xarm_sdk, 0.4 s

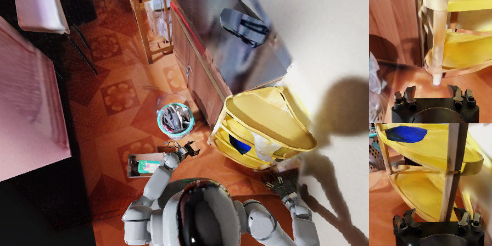R 205 -502 212, 80 29 -53, 34 -94 0, 78. L 435 -65 171, 46 -61 -65, -81 -59 -3, 65. Camera 78 45 1559, 36 -2 -93, -5 -100 0
right.set_servo_cartesian([204.6, -502.1, 211.9, -179.8, -57.9, 19.5])
right.set_gripper_position(682)
left.set_servo_cartesian([435.3, -65.2, 171.4, -177.6, -49.7, -55.8])
left.set_gripper_position(570)

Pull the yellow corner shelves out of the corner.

right.set_servo_cartesian([214.7, -533.2, 209.5, -180.6, -57.6, 20.6])
right.set_gripper_position(628)
left.set_servo_cartesian([446.4, -121.0, 173.2, -179.8, -53.4, -50.6])
left.set_gripper_position(615)
